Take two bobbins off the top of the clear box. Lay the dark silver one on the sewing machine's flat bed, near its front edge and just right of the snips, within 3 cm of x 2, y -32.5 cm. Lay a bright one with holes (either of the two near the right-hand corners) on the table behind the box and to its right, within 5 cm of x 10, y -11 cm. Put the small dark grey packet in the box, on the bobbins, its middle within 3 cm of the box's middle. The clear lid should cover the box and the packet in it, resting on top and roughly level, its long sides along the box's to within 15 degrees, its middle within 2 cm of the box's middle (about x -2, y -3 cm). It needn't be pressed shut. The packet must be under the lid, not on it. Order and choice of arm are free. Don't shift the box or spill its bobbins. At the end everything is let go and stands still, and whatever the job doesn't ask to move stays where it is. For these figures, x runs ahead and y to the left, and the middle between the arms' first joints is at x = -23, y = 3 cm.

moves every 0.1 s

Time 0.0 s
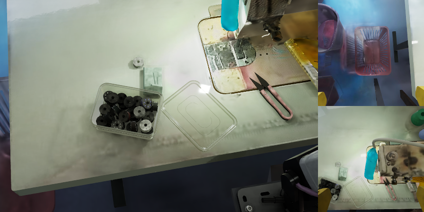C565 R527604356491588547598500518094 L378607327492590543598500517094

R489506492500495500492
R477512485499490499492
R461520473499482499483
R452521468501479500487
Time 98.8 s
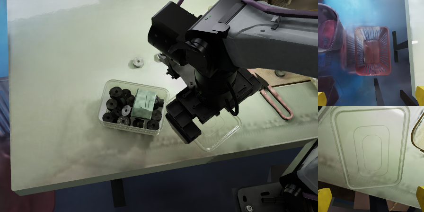C565 R519669324509600503577491563094 L378607327492590543598500517094

R498498502503498501500
R499499501
hold
hold
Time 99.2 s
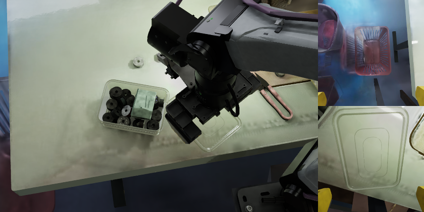C565 R518669324508599506576490564094 L378607327492590543598500517094

hold
hold
R499509501
R498519501
R498525502
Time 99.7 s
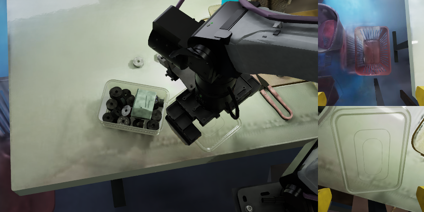C565 R519672324508599506576490564094 L378607327492590543598500517094

R497527503
R496523504
R496520505
R496513504
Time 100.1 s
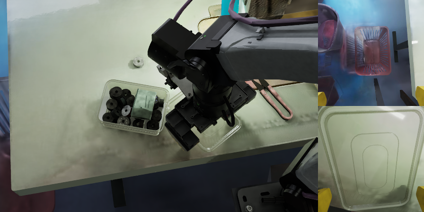C565 R518678324508599506576490564094 L378607327492590543598500517094

R498508503
R499505502
R500504501
R501504500
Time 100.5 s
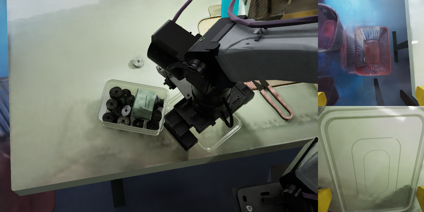C565 R518679325507600506576490564094 L378607327492590543598500517094

R501504500
R502503500
R501502500
hold
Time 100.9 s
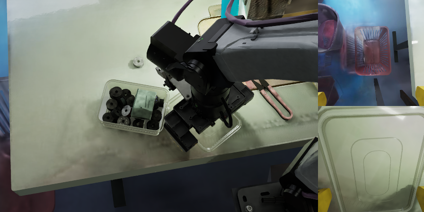C565 R518680325508599506576490564094 L378607327492590543598500517094

hold
hold
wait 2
R502500502
R504500504
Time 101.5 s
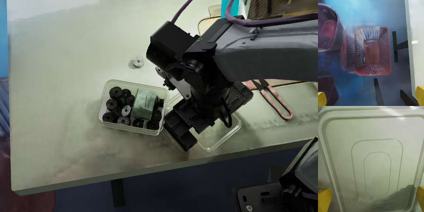C565 R518680325508599506576490564094 L378607327492590543598500517094

R505500504
R505500504
R504501503499499501500
R504502502498500501500
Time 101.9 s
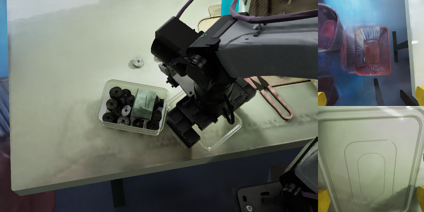C565 R519680326508599506576490564094 L378607327492590543598500517094

R503503501496500503500
R502504500495500505500
R501505499495499506500
R500504497495499506500
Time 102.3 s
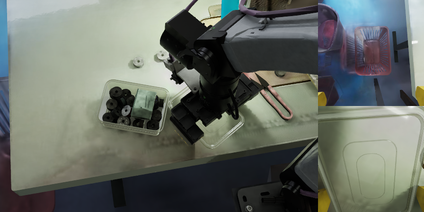C565 R520681327505600502577495563094 L378607327492590543598500517094

R500503497496499504493
R500503497497499502493
R500502497498499501495
R500502497
